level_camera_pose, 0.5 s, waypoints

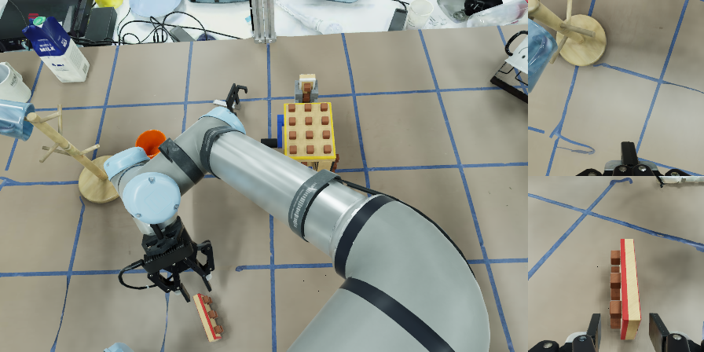R -179 741 78, 30 71 -64, -90 -1 -43, 45. L -566 453 228, 0 100 0, 30 0 -95, 0. Camera 802, -5 91 42, 100 5 0
R455685270530571436410499457045 L358613307500600500530500405000

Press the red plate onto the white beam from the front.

R457688267530571436410500457045
